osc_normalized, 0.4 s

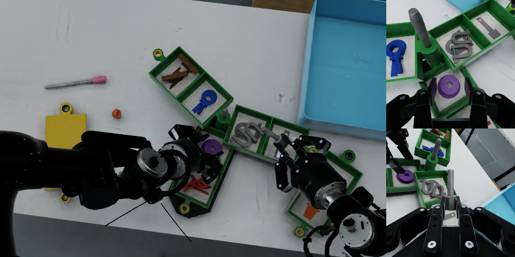R 393 -166 140, 67 43 -60, 73 -54 43, 21. L 383 -19 79, 41 -46 -79, -74 -68 1, 47. Camera 174 -2 1019, 25 3 -97, 11 -99 0

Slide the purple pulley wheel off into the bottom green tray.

[0.024, -0.132, -0.085, -0.395, 0.173, 0.063, 1.00, 0.000, 0.000, 0.000, 0.000, 0.000, 0.000, -0.07]
